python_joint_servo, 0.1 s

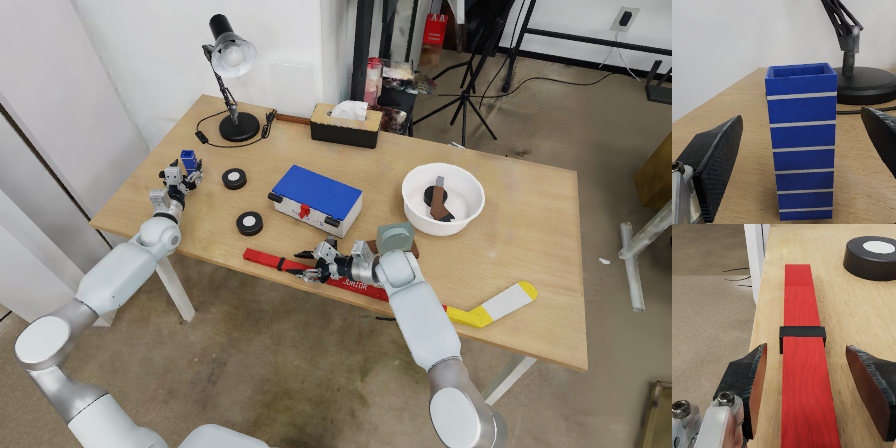R joints -110 -63 77 76 114 -3 -55, 548 87 32, 4 93 -37, 100 -4 1, 49. L joints 112 33 -75 -75 -115 -2 -23, 788 519 72, 97 26 -4, 26 -97 0, 69. Camera 30 -184 952, 58 17 -79, 28 -96 0
right.servo_j([-1.917, -1.102, 1.347, 1.327, 1.993, -0.054, -0.965])
right.gripper.move(0.049)
left.servo_j([1.961, 0.582, -1.314, -1.301, -1.999, -0.042, -0.399])
left.gripper.move(0.069)

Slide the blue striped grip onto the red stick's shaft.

right.servo_j([-1.930, -1.111, 1.347, 1.337, 1.994, -0.042, -0.948])
right.gripper.move(0.048)
left.servo_j([1.979, 0.598, -1.318, -1.270, -2.006, -0.046, -0.380])
left.gripper.move(0.070)
